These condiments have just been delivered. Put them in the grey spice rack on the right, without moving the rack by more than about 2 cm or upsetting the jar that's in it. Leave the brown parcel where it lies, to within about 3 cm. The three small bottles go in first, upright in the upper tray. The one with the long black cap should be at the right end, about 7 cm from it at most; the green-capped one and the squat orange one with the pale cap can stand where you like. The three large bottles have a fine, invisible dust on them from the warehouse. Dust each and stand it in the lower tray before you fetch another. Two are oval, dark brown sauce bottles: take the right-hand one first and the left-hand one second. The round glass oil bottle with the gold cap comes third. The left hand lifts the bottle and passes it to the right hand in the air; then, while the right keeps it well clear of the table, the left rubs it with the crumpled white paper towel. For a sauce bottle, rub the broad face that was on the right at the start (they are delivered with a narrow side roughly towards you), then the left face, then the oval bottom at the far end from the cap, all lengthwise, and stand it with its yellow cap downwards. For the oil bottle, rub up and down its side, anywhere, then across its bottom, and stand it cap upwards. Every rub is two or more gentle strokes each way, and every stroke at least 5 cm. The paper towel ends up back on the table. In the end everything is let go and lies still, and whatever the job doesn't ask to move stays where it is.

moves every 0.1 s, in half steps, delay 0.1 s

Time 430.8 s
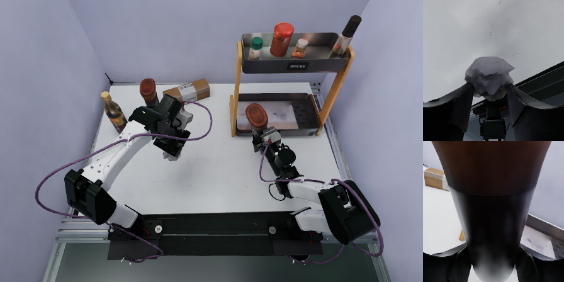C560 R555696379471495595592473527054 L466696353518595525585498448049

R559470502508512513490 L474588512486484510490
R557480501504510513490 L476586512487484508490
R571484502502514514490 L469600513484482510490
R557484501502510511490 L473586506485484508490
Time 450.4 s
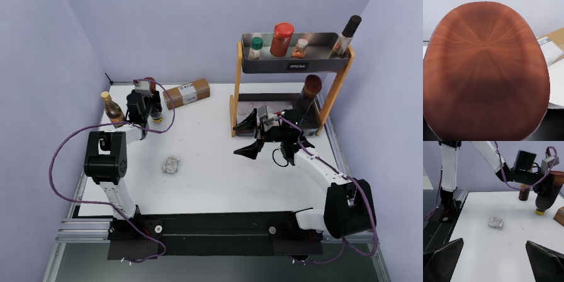C560 R522676355400500503503501600094 L437702427507523597600500493060

L529352474521520497490
L526352488531518497490
L519354505539512498490
L512356512541508499490
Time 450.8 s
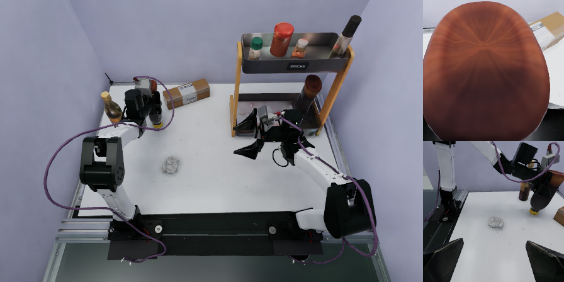C560 R522676355400500503503501600094 L439701422512532594599497488060

L510354514543506499490
L510350516545506499490
L510352516545506499490
L527354496541518499490
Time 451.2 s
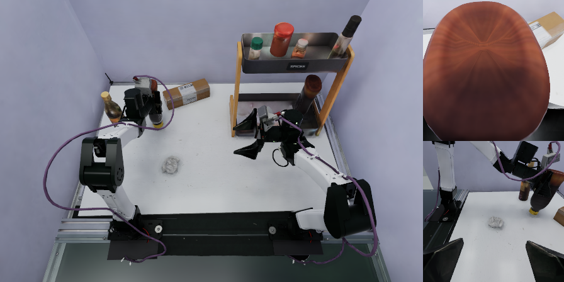C560 R522676355400500503503501600094 L440698422514530594599498487060

L547370475535530498490
L547408473525530498490
L557440463514536498490
L564472454506540499490
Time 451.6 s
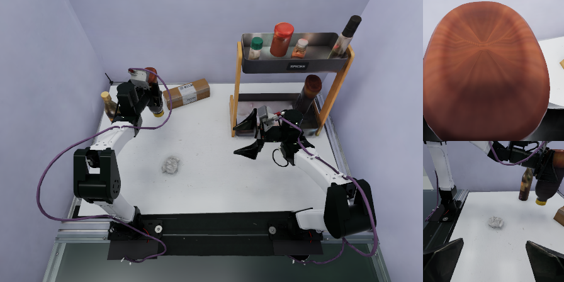C560 R522676355400500503503501600094 L444679419525515596597499475060

L560492455500536500490
L566498446498538500490
L569500438496540501490
L563510439494538501490
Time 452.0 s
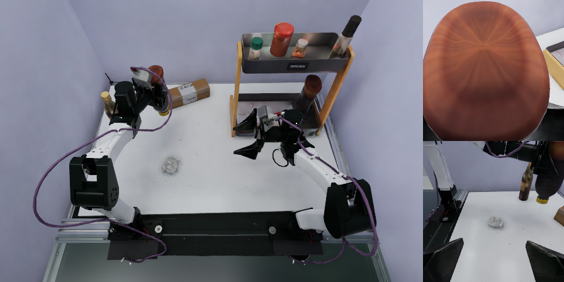C560 R522676355400500503503501600094 L454671412543511589590500456060

L566516434494540501490
L568522430492542501490
L564530433489540502490
L566536430488540502490
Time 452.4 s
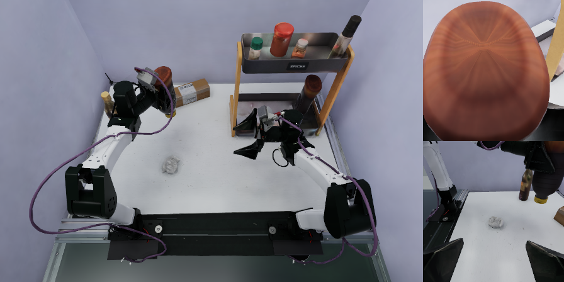C560 R522676355400500503503501600094 L464665403560509580580501440060

L569538428488542502490
L564540432488538502490
L565540428488540502490
L565542426485540504490
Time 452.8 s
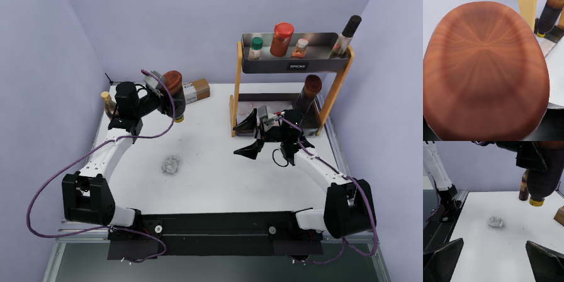C560 R522676355400500503503501600094 L474662394574508567567502426060

L560544431485538504490
L562546429485540504490
L565542428485542504490
L560540433485538504490
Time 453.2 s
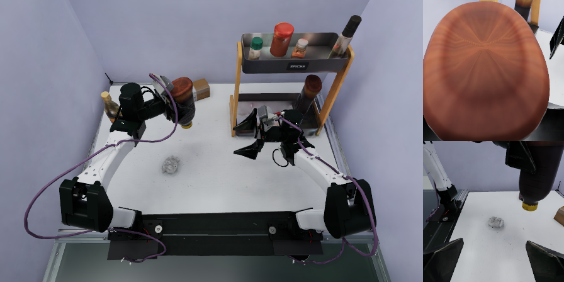C560 R522676355400500503503501600094 L484660384585509551551503414060

L560536429485540504490
L561528427487542504490
L556524432489540504490
L558516431489540502490
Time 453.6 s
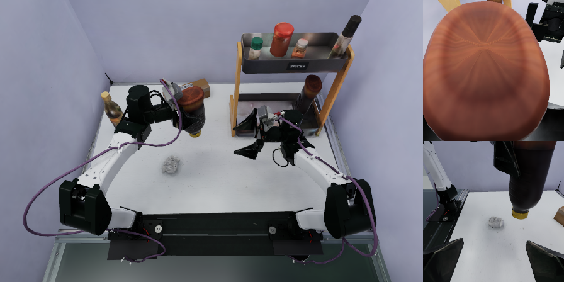C560 R522676355400500503503501600094 L493661373594511534534502406060

L556514432491540503490
L551514437489538502490
L536520453489528504490
L529526462487524504490
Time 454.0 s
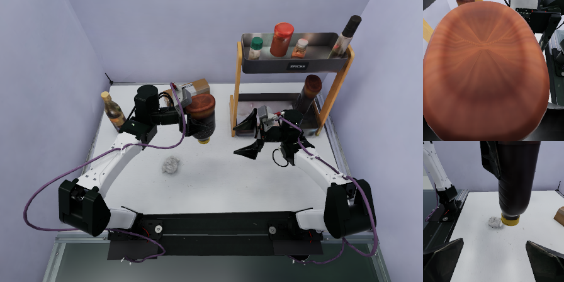C560 R522676355400500503503501600094 L500658365598509519518503402060

L525532472487520506490
L525536472485520506490
L525534474485520506490
L522538479485518506490
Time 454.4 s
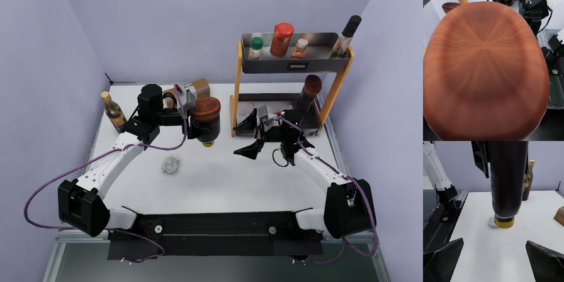C560 R522676355400500503503501600094 L504656359599509509508505400060

L519542485483514507490
L518544489483514507490
L518546491482512509490
L518548491482514509490
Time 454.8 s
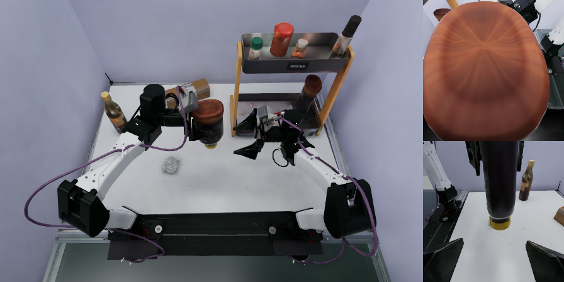C560 R522676355400500503503501600094 L506654356600508504503506400060

L515550496480510509490
L512556500480508509490
L509560506478506509490
L509560508478504509490
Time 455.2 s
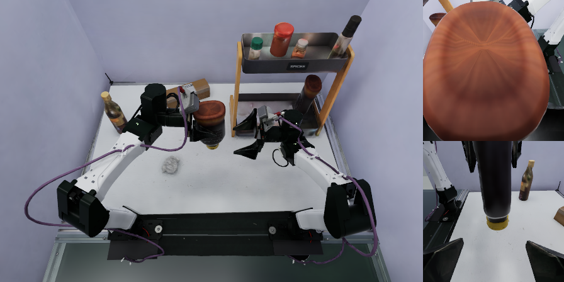C560 R522676355400500503503501600094 L507653354600508501500508400060

L509560508478504509490
L509560510478504511490
L507556507480504509490
L505546505483502507490
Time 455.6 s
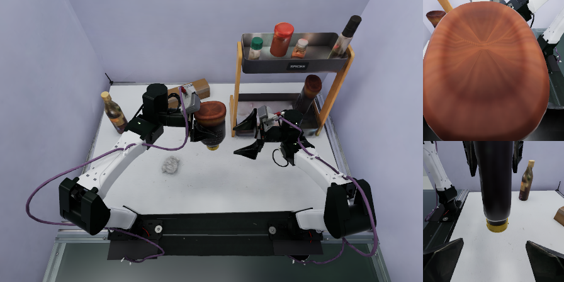C560 R522676355400500503503501600094 L508657356600510499499503400060

L500528498489502504490
L497512493494502501490
L497508491
L497508493
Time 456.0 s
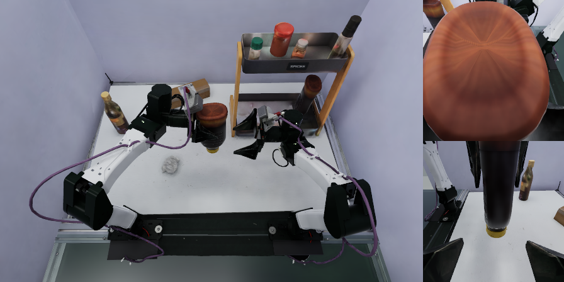C560 R522676355400500503503501600094 L509660356599511498498499400060

L499504496
hold
L498494498
L498494498
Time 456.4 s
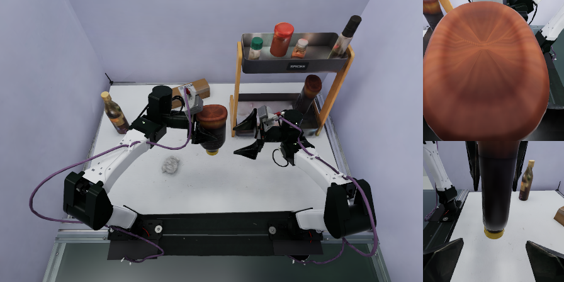C560 R522676355400501503503501600094 L508661355599512498498497400060

L498494500
L498494500
L498494500
L498496500
L498496500
L500496500
R471502501 L500496500
R443502501496500499500 L500496500
R445502503 L500496500
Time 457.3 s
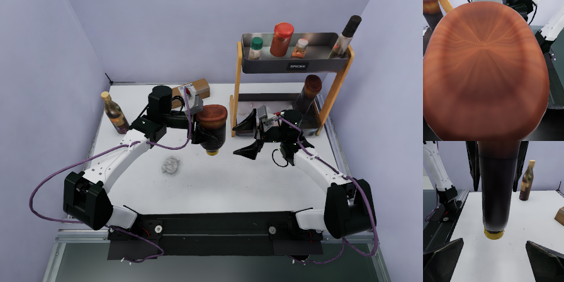C560 R519676353400501501501502600094 L508661355599512498498497400060

R445502513 L500496500
R454492523502508502500 L500496500
R449486524506508503500 L500496500
R450480520508506503500
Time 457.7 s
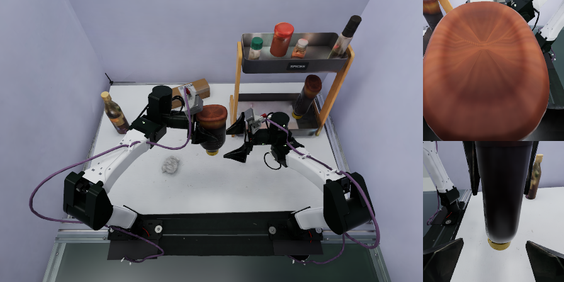C560 R512679352400503500500507600094 L508661355599512498498497400060

R460474524510506504500
R473470526511506506500
R476470524511504506500
R478472523511504506500
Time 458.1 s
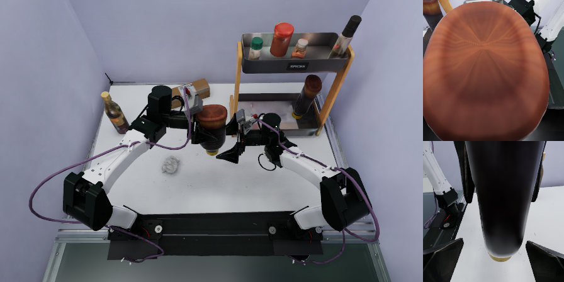C560 R506680353400503501501508600094 L508661355599511498498497400060

R474472520511502506500
R474470520511502506500
R472470520511502506500
R477470518511502506500
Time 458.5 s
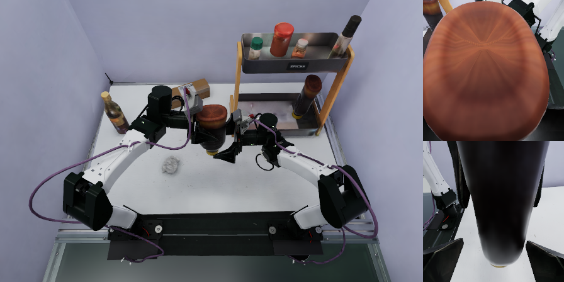C560 R504680353400504501501508600094 L508661355599511498498497400060

R483470517511502506500
R489470518511502506500
R491470519511502506500
R491470519511502506500
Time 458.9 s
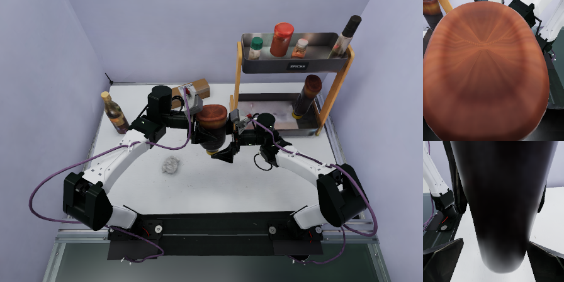C560 R502680353400504501502508600094 L508660355599511498498498400060

R491472517511502506500
R491474515509502506500
R495484507506502503500
R497492504
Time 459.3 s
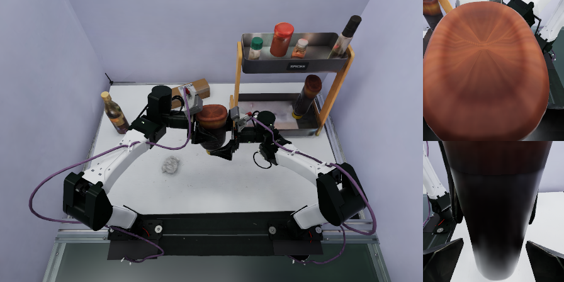C560 R501677355400501502502503600094 L508660355599511498498498400060

hold
hold
hold
R500502500500500500460
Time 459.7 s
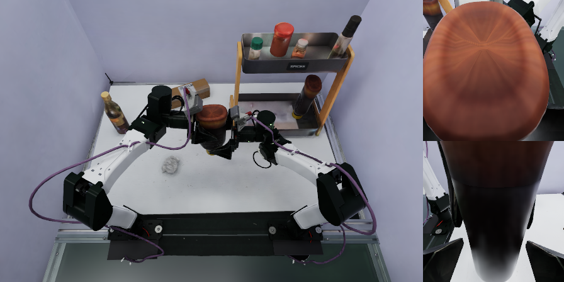C560 R501676356400501503503503600094 L508660355599511498498498400060

R500502500500500500460
R500502498500500500460
R502502500500500500460
R502502500500500500460
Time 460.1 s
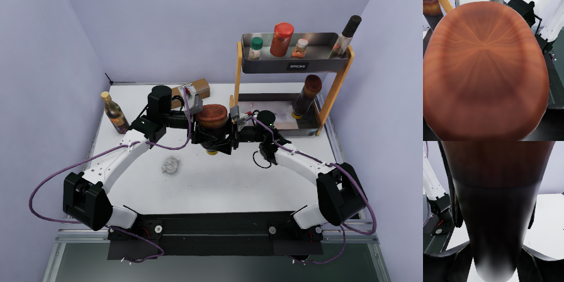C560 R501676355400501503503503600055 L508660355599511498498498400060

R502502500500500500460
R502502500500500500460
L498500500500500502537
L498500500500500502537
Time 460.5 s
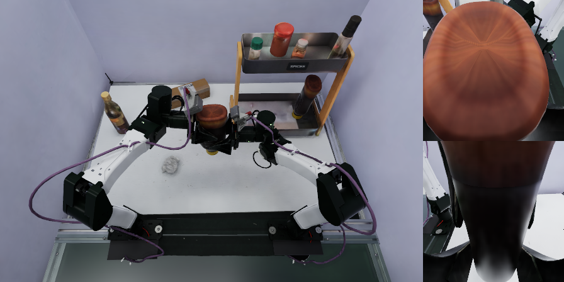C560 R501677355400501503503503600055 L508660355599511498498498400061

L498500500500500502534
R500486498506500503490 L498516500493500505500
R501468496513498508490 L475532504487498508500
R500466498513498508490 L452534506487498508500
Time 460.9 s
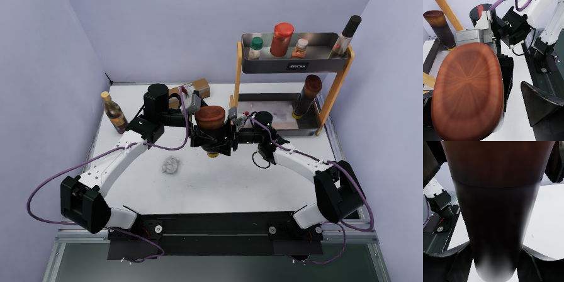C560 R501681356400505504504509599055 L508655355600508498498505400095

R503464496509500510490 L424530504485500508500
R503466492505504509490 L405524500485500508500
R504470490501504508490 L414520494485502508500
R502474486494508509490 L425528488482496513500
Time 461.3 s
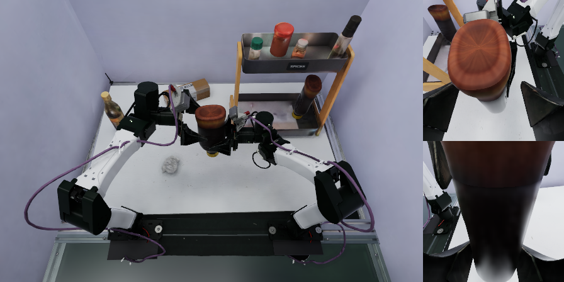C560 R501680356400503504505509599055 L498656357600509500499504400095

R498474486488512510490 L432540483475488518500
R495476483480516511490 L434562485467478527500
R489474478478520513490 L433574487462470532500
R487472478475522514490 L438584494459466538500
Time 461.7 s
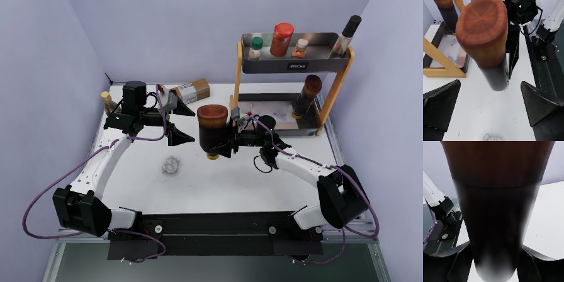C560 R501679353401502510510521597055 L488658357598516506506499400095

R487470480475524516490 L439592498458462544500
R486470484473526518490 L439598500458460546500
R488468488472528520490 L437600502458458548500
R486468488472528522490 L437602502458458548500
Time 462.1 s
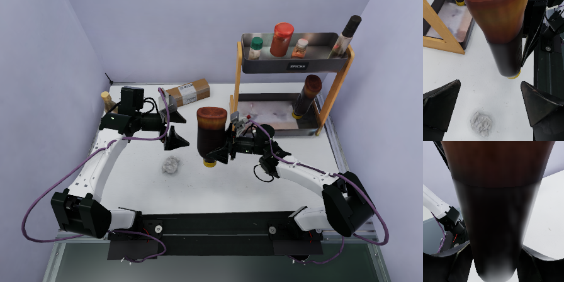C560 R499680347402501519518538591055 L482668357592534517522489403095

R486466488474528522490 L437604500458458548500
R484462489476530524490 L438606496456456547500
R481460491476530524490 L440610492453456549500
R481456493477532527490 L443616487451456549500
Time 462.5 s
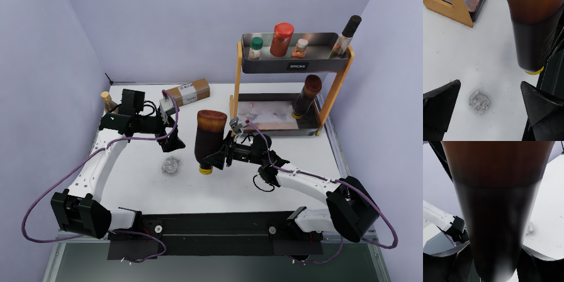C560 R496682343404503529526555579055 L475676360580552529542486410095

R481456495477532529490 L446622483449456548500
R480456497477532529490 L449628479447456550500
R480454497477534531490 L448630481447456550500
R480450497479534531490 L448630481449456550500
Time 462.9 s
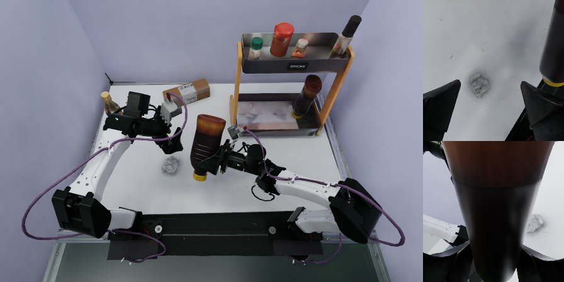C560 R492684339408505539532569565055 L471686361564569534559484421095

R480448497478534533490 L447628477449456550500
R482446499480534533490 L446624473451456553500
R482446501480536535490 L446620471453456553500
R490448509489530531490 L452598470461464542500
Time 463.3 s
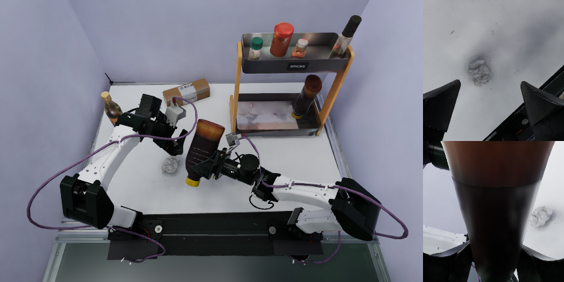C560 R488684335413507549534580549055 L467698362544584532574486435095

R490452509489528529490 L451592468463466540500
R492456511490526527490 L453582466465468539500
R489458508490524527490 L455582466464470537500
R489460506494518523490 L460572463466478533500
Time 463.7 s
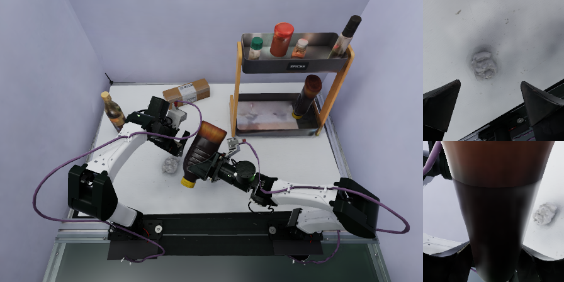C560 R487683333418507557534586538055 L464706362530591530583490446095

R490462509496516522490 L460564463469480529500
R490462511499516520490 L463556464473482528500
R489462508499516520490 L466554462473482528500
R487462506499514520490 L466556462471484528500
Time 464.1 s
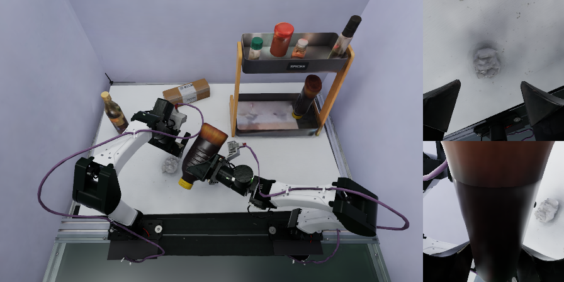C560 R486684333421508561533589531055 L463710362522594527588494452095

R487460506501512520490 L466554462471484528500
R487458508501514520490 L464552462471484528500
R489456508501512520490 L465546464473486526500
R489454508503510519490 L469538465478488523500
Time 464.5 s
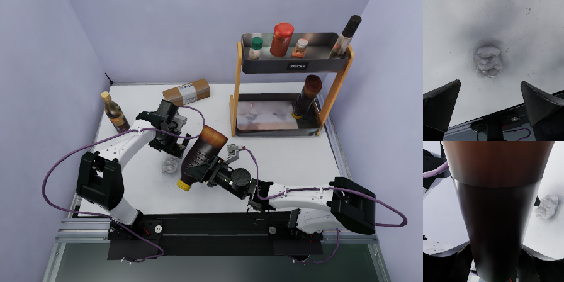C560 R485685332423509563532591526055 L462714361516596523590496457095

R490452511507508517490 L471530467481492519500
R492452513508508515490 L473524467481494517500
R490452511510506516490 L475524467481496515500
R490452511510506516490 L475524467481496515500
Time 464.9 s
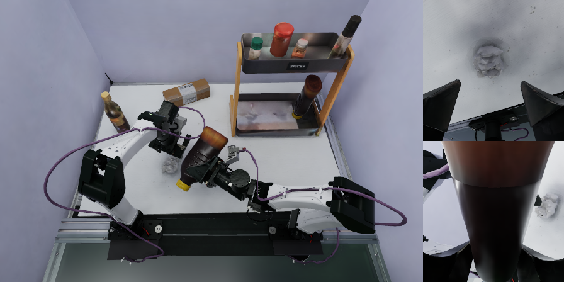C560 R485685332424510564532592524055 L461715361514597522591497459095

R490454509510504514490 L475524467481496515500
R491456507508504513490 L477522470484496514500
R493460505506502511490 L482516475488496510500
R496472501505500507490 L489510482493498507500
